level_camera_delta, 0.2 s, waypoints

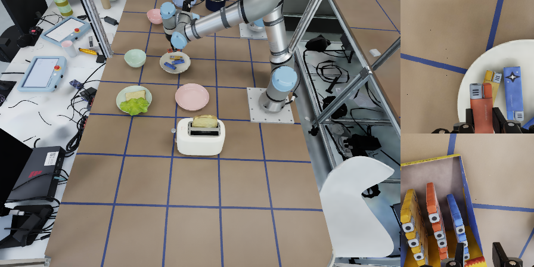R -66 859 1366, -26 91 -31, 22 -25 -94, 33. L -118 904 1117, 3 96 29, 24 27 -93, 24. Camera 999, 5 87 49, 100 -5 0

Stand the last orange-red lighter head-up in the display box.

R499494475490504499501 L505489509508477493476
